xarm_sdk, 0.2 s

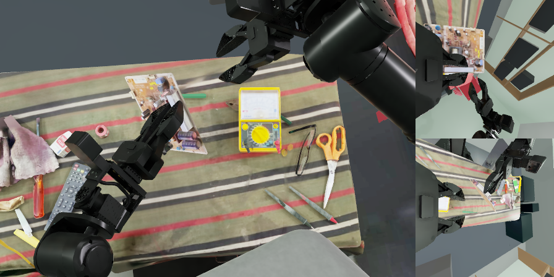R 522 -57 227, 4 57 -82, 100 -7 0, 46. L 459 49 207, 77 -60 -21, -35 -67 65, 14. Camera 173 28 994, 25 -4 -97, -16 -99 0
right.set_servo_cartesian([522.2, -57.0, 226.6, -179.8, -34.8, 85.9])
right.set_gripper_position(419)
left.set_servo_cartesian([458.9, 48.9, 206.8, 107.6, -46.7, 38.9])
left.set_gripper_position(130)

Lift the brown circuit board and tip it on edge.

right.set_servo_cartesian([522.1, -57.0, 226.5, -179.9, -34.8, 85.9])
right.set_gripper_position(427)
left.set_servo_cartesian([469.5, 49.3, 209.4, 103.1, -39.8, 51.6])
left.set_gripper_position(0)
